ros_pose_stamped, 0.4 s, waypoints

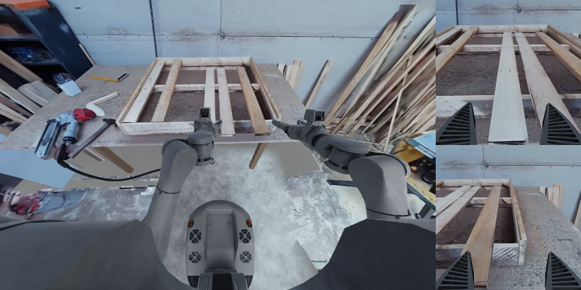R 534 -331 215, 88 0 -47, 0 -100 0, 119. L 545 69 201, 85 0 -53, 0 -100 0, 119. Base. Head 0 54. Camera 58 23 667, 59 -1 -81, 0 -100 0
right_pose: {position: {x: 0.5336, y: -0.3307, z: 0.2152}, orientation: {x: -0.858, y: 0.003, z: -0.514, w: 0.001}}
right_gripper: {position: 0.1194}
left_pose: {position: {x: 0.5448, y: 0.0688, z: 0.2007}, orientation: {x: -0.874, y: 0.002, z: -0.486, w: 0.001}}
left_gripper: {position: 0.1188}
base: {forward: 0.0000, left: 0.0000, turn_left: 0.000}
head: {pan: 0.000, tilt: 0.943}

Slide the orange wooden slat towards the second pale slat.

right_pose: {position: {x: 0.5339, y: -0.3306, z: 0.2151}, orientation: {x: -0.857, y: 0.002, z: -0.515, w: 0.001}}
right_gripper: {position: 0.1192}
left_pose: {position: {x: 0.5449, y: 0.0688, z: 0.2006}, orientation: {x: -0.874, y: 0.001, z: -0.486, w: 0.001}}
base: {forward: 0.0178, left: 0.0081, turn_left: 0.003}
